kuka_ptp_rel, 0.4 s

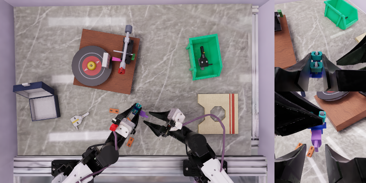R joints 31 78 20 48 -28 17, 254 -41 140, 49 86 -14, 79 -50 -36, 38. L joints -52 82 32 41 -19 -11, 293 8 162, 83 -54 -14, -52 -84 14, 21. Camera 359 1 856, 0 1 -100, 0 -100 -1

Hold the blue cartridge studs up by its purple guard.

R: PTP_REL {A1 0.00, A2 0.00, A3 0.00, A4 -0.19, A5 0.00, A6 0.00}
R: GRIP(38.7)
L: PTP_REL {A1 0.06, A2 0.08, A3 -0.02, A4 0.26, A5 0.17, A6 0.18}
L: GRIP(0.0)
